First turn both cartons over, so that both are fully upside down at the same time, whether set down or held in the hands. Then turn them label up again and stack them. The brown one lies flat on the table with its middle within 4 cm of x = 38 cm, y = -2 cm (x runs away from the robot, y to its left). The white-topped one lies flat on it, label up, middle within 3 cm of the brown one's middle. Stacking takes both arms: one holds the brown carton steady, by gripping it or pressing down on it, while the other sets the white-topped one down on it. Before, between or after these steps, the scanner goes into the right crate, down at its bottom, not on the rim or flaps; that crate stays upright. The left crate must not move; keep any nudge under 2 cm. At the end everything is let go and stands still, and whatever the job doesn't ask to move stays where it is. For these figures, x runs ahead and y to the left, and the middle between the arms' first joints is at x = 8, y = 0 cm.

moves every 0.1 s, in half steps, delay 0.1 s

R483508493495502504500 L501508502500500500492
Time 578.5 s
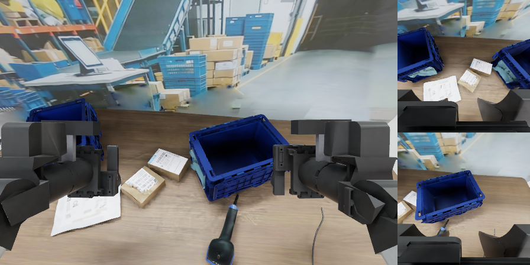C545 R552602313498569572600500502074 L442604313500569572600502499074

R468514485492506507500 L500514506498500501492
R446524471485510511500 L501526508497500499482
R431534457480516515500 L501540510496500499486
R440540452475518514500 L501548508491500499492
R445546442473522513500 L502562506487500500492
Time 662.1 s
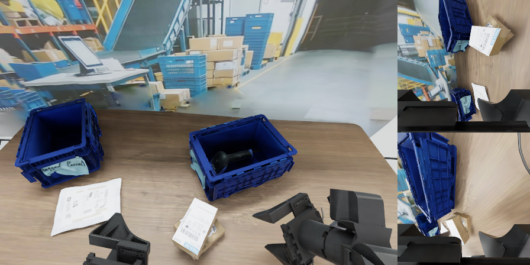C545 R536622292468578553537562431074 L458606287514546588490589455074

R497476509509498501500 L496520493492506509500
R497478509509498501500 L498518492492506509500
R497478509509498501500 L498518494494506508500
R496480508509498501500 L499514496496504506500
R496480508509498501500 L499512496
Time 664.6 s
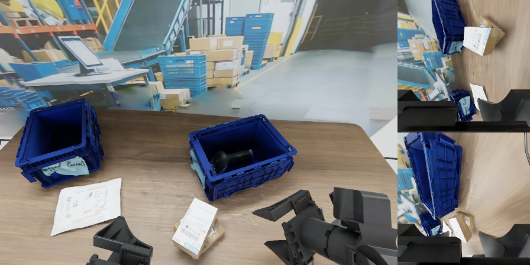C545 R535619292467576556537565434074 L458609286515550585484586452074

done
